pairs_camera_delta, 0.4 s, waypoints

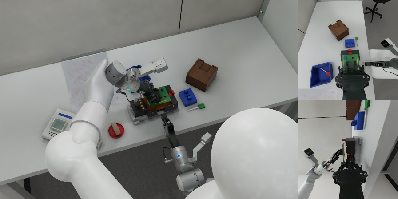R 61 76 1207, -32 -80 50, 0 53 85, 11. L 29 -23 1209, 60 22 77, 35 79 -50, 26. Camera 1119, 0 -54 -84

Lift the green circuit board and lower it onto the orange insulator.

R: position x=+3 y=+9 z=-5 rotation rx=-0.3 ry=-0.1 rz=+0.1 grip=+1 | L: position x=+0 y=+3 z=+3 rotation rx=-0.2 ry=+0.0 rz=+0.1 grip=-26
